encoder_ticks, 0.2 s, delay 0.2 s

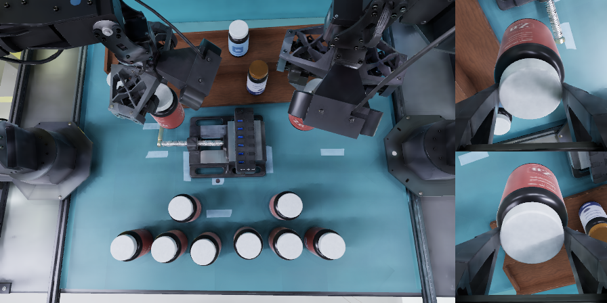R joints -9 -2 -5 -1 99 -81, 55 -134 281, 0 -3 -100, 31 95 -3, 49. L joints 13 -4 6 -1 88 31, 74 142 234, 0 1 -100, -95 32 0, 48. Camera -133 4 676, 22 3 -97, -1 -100 -3
1948,2024,1995,2039,3169,1123,49,2198,1997,2115,2042,3050,2406,48

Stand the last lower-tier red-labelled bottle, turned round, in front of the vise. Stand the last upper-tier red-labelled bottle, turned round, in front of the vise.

2066,2096,1893,2040,3185,1004,35,2088,1949,2175,2040,3043,2076,35
